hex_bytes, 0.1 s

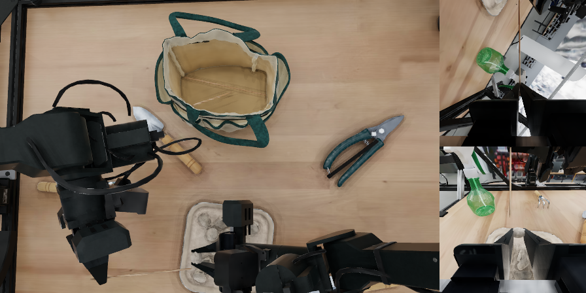R -86 659 -101, -91 41 0, 0 -1 100, 15. L -210 551 -111, 13 29 -95, 55 -82 -18, 1. Camera 706, -8 99 12, 100 8 0

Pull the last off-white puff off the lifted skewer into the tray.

7F280780F800800800E21800800800800800800FFF
